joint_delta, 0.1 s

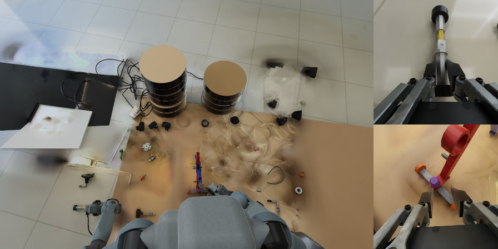R joints -85 49 -5 109 15 -30 -11, 214 -70 98, 29 50 -82, 76 -64 -13, 32. L joints 87 -46 -17 -68 -107 -29 -40, 157 688 17, 9 68 -72, 99 -3 10, 17. Camera 66 52 1517, 40 -2 -92, -5 -100 0

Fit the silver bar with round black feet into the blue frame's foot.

R480486576503597481474498 L500500500500500500500483
